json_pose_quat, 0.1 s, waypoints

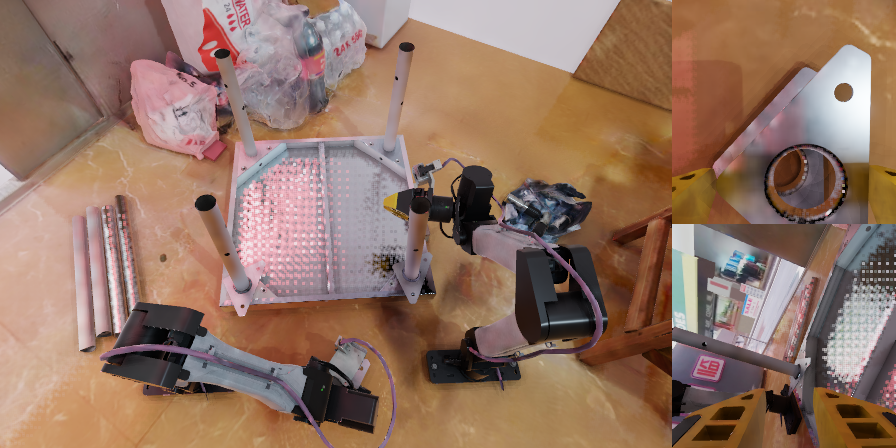R 311 -134 215, 21 97 -8, 36 -16 -92, 27. L -27 -10 47, 31 -23 -92, -53 -85 3, 82. Camera -145 4 900, 51 -2 -86, -4 -100 0
{"right": {"position": [0.311, -0.134, 0.215], "rotation": [0.646, -0.732, -0.068, -0.205], "gripper": 0.027}, "left": {"position": [-0.027, -0.010, 0.047], "rotation": [0.069, 0.943, -0.268, 0.182], "gripper": 0.082}}

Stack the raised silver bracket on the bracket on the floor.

{"right": {"rotation": [0.645, -0.733, -0.064, -0.206]}, "left": {"position": [-0.022, 0.007, 0.035], "rotation": [0.036, 0.945, -0.271, 0.182], "gripper": 0.041}}
